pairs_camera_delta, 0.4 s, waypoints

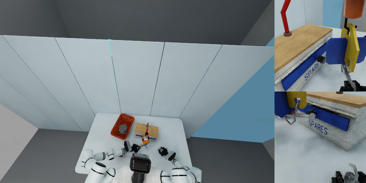R 264 650 1209, -50 -13 86, 81 -42 41, 38. L 22 597 1150, 78 13 61, 38 67 -63, 10. Camera 1340, 2 -68 -73

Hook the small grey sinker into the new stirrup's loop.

R: position x=-2 y=+1 z=+2 rotation rx=+0.0 ry=-0.6 rz=+0.0 grip=-38 | L: position x=+0 y=+0 z=+0 rotation rx=-0.1 ry=+0.0 rz=+0.0 grip=-10
